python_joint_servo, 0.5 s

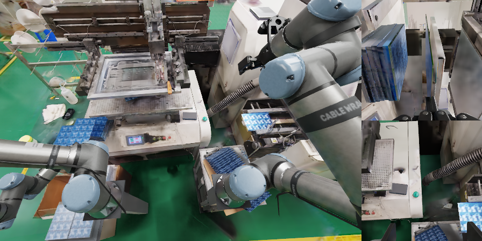R joints -71 -54 -111 -78 82 15, 374 -354 629, 46 2 -89, 3 -100 0, 88. L joints 6 -141 -120 -99 36 90, 324 575 159, 87 -49 0, 0 0 100, 2. Camera -92 -32 998, 55 -6 -83, -7 -100 2
right.servo_j([-1.238, -0.942, -1.943, -1.367, 1.437, 0.267])
right.gripper.move(0.088)
left.servo_j([0.106, -2.454, -2.103, -1.725, 0.620, 1.571])
left.gripper.move(0.002)

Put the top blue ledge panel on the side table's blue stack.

left.servo_j([0.095, -2.691, -1.609, -1.983, 0.568, 1.567])
left.gripper.move(0.000)
